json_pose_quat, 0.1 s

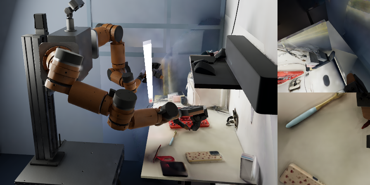R 642 -153 32, 8 -1 -100, -98 -15 -8, 12, tips -95 -82 140, -87 -100 140, -55 -105 134, -38 -91 41, -19 -109 34. L 427 506 133, 93 -2 -36, -10 95 -30, 151, tips -94 46 167, -183 207 116, -159 231 111, -37 91 43, -19 109 34. Camera 519 -1836 857, -10 93 -34, 99 11 0
{"right": {"position": [0.642, -0.153, 0.032], "rotation": [0.022, -0.759, 0.650, -0.035], "gripper": 0.012, "thumb": [-0.095, -0.082, 0.140], "index": [-0.087, -0.100, 0.140], "middle": [-0.055, -0.105, 0.134], "ring": [-0.038, -0.091, 0.041], "little": [-0.019, -0.109, 0.034]}, "left": {"position": [0.427, 0.506, 0.133], "rotation": [0.560, -0.125, 0.814, -0.096], "gripper": 0.151, "thumb": [-0.094, 0.046, 0.167], "index": [-0.183, 0.207, 0.116], "middle": [-0.159, 0.231, 0.111], "ring": [-0.037, 0.091, 0.043], "little": [-0.019, 0.109, 0.034]}}

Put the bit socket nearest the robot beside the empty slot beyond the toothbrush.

{"right": {"position": [0.644, -0.163, 0.030], "rotation": [0.028, -0.759, 0.650, -0.036], "gripper": 0.011, "thumb": [-0.095, -0.081, 0.141], "index": [-0.086, -0.100, 0.140]}, "left": {"index": [-0.183, 0.207, 0.115], "ring": [-0.037, 0.091, 0.042]}}
